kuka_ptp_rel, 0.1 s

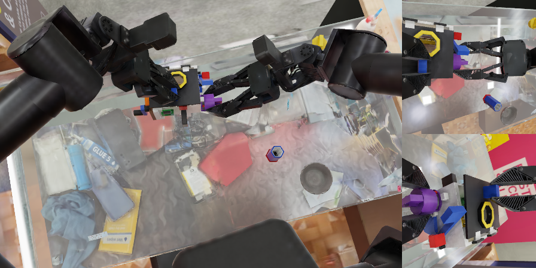R joints 74 -132 -35 -98 -84 -16 37, 416 -63 50, -1 88 -48, 96 -12 -24, 39. L joints -94 37 -85 -99 44 52 -66, 433 22 143, -23 -47 -85, -97 15 18, 20. Camera 167 23 961, 20 -5 -98, -24 -97 0

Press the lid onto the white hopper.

R: GRIP(0.0)
L: PTP_REL {A1 0.03, A2 -0.08, A3 -0.02, A4 0.10, A5 -0.05, A6 -0.04, A7 0.01}
L: GRIP(0.0)
